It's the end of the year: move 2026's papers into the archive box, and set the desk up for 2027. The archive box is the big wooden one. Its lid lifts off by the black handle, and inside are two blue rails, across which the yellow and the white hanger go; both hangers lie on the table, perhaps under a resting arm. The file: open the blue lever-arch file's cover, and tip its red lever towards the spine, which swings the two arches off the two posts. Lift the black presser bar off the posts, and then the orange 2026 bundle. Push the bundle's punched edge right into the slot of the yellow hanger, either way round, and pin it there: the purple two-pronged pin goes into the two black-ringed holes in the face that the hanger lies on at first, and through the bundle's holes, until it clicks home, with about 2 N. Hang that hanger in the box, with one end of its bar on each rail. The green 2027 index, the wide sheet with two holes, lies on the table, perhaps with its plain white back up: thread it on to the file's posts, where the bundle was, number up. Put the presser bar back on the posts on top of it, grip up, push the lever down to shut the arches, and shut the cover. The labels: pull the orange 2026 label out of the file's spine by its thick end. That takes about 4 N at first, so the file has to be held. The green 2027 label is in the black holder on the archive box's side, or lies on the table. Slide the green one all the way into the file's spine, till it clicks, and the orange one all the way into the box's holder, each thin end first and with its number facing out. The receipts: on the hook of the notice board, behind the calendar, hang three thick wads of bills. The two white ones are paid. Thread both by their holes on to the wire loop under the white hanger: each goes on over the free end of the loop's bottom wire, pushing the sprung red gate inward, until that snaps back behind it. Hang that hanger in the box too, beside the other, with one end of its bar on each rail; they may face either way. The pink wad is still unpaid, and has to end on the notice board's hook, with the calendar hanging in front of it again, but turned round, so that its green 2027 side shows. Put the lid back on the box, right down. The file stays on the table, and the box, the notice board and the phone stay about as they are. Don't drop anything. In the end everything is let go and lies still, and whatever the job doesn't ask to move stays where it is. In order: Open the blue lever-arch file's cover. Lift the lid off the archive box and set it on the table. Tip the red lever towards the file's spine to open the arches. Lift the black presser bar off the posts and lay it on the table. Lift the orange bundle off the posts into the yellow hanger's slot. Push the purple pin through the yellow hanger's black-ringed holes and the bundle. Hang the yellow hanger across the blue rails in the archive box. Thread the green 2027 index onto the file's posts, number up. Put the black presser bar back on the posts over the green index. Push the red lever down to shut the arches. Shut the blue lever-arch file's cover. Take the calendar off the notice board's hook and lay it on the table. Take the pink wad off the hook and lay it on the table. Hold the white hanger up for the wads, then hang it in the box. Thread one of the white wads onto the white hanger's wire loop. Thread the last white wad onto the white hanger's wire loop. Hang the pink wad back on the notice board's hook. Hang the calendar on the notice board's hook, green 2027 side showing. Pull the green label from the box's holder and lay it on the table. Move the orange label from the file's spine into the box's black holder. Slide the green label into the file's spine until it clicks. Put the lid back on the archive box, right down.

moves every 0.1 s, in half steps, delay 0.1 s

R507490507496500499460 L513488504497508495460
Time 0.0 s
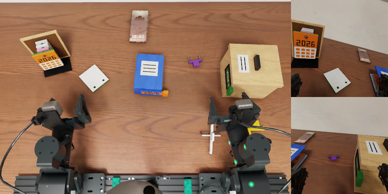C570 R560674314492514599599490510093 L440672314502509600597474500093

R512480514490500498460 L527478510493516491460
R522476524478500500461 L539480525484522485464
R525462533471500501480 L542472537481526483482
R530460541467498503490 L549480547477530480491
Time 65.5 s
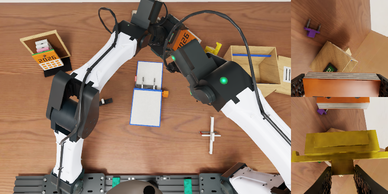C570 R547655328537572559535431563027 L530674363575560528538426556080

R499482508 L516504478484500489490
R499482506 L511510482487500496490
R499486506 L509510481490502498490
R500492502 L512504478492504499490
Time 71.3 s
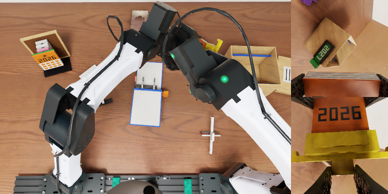C570 R546652328538571560534429562027 L538666349578558522536429560080

L503498494
L503498492
L503498492
L503496494
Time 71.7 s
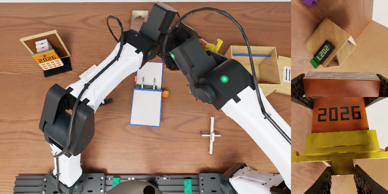C570 R546652328537571560534429562027 L538666349578559523536429561080

L505496495
L505496495
L505496495
L505496495
L505496495
L503496494
L503496496
L503496496
L503498496
L503496496
L503498496
L503498496
L503498496
L503498496
L503498496
L503498496
L503498496
L503498496
L503498496
R500502500500500500520 L503498496
R500502500500500500520 L503498496
R500502500500500500517
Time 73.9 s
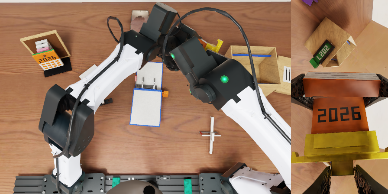C570 R547652329538570560534429561038 L538666348578558522535429561080

R498504500 L494502509
R498506500 L494502509
R498506500 L494502509
R498506500 L494502509
R498506500 L495502507
R498504500 L495502507
R498504500 L495502507
L495502507
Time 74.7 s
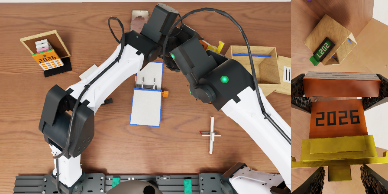C570 R547652329538570560534429561046 L539666347578558522536429561080

L495502507
L495500507
L497502506
L497500506
L497500506
L497500504
hold
R495490493500502502500
R490484486502504502500
R489476482
R484462485508504503500
R480438474510502504500 L497502506
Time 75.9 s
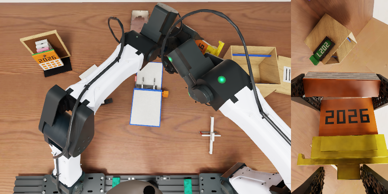C570 R546653326538573557534431564046 L539665347579558521536429561080

R474422461508500501500 L497502506
R480432474512502502500 L499502506
R491452494516504503500 L483510507496502499490
R503470505512506500500 L466516509492504499490
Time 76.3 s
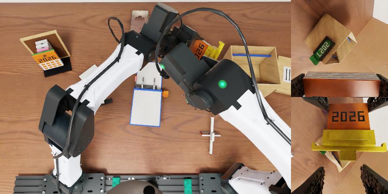C570 R541647320535574557533433566046 L539665347579558521536429561080

R506474503511506498500 L453542504482508499490
R506472503511504498500 L443564501474510500490
R508472503511504498500 L443588491467512501490
R506474503511504498500 L462580486474512500490
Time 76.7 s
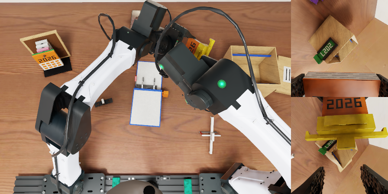C570 R541646320536574558534432565046 L532667348580558516535433565080

R506482501507502497500 L458586483470514499490
R504490501 L447596479464514498490
R502496500 L446598483464512500490
R509526510500508510508 L445590491466512496490
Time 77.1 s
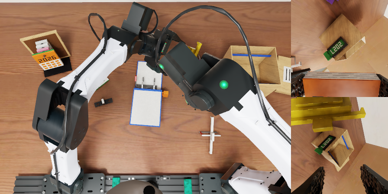C570 R542643321537571560534430562046 L525673347581558506537440571080

R513554520498514524508 L449578492469516493490
R517570517494516525500 L454566494473516491490
R520582513488516526500 L455564493475514494490
R511586518487516530500 L458560487477514494490
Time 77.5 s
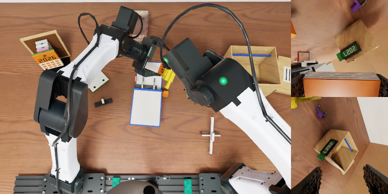C570 R543649325536572559544431558054 L516683345581558492541453579080

R511592522487516532500 L455562480474512496490
R507572509488510524500 L469552489483510495490
R504578511488510526500 L486538498491506494490
R505586521489514531500 L498522502497504493490
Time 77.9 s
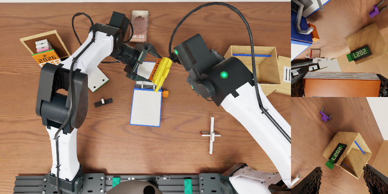C570 R545659330531577555558439554054 L509689342580557483544462581080

R509590520487516532500 L500518502495502493490
R507600519484516534500 L498520500493502495490
R504602523488516538500 L498520500493502495490
R503592517486514534500 L498518502492500497490
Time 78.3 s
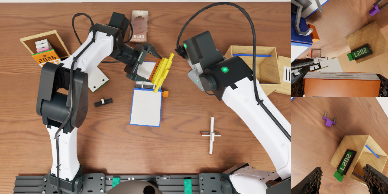C570 R547669336524581553572448547054 L509690342581556482545461580080

R504594515486514534500 L498514502
R503596521488516538500 L498506502
R504590515488514535500
R502594511486514536500
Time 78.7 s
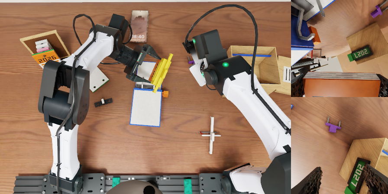C570 R550680342516585551583461539054 L509692342582554481544462581080

R499594516490514539500
R500586512488514537500
R503592509486514538500
R499592516489516541500
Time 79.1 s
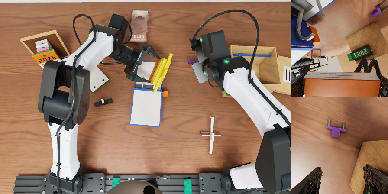C570 R551691347508587549591474531054 L509692342582554481544462581080

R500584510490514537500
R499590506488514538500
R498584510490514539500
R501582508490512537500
